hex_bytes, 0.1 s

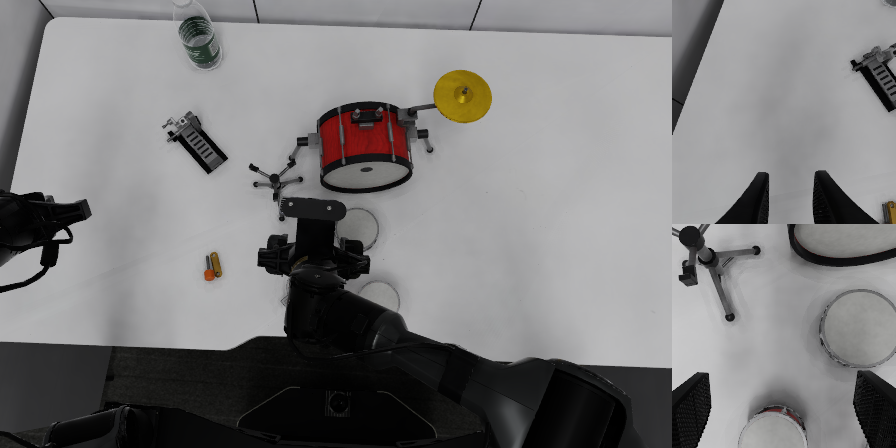R -32 746 176, -4 86 50, 100 8 -5, 75. L -360 608 186, -13 85 51, 97 1 23, 22. Camera 864, 0 96 27, 100 0 0

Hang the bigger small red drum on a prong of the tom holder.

7677E681C7DB7B77FD3BD800800800800800800C68
